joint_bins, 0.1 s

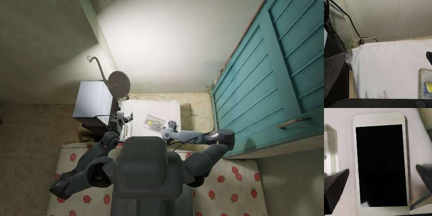R joints -19 46 -63 117 115 14 79, 330 -144 32, 32 -12 -94, -34 -94 0, 89. L joints 84 -39 -18 -137 -61 32 -40, 425 202 234, 81 -13 -56, -15 -99 2, 101. Camera -13 -50 1416, 37 -1 -93, -1 -100 1

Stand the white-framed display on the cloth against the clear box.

129 128 126 127 128 129 127 227 128 128 128 128 128 128 128 255
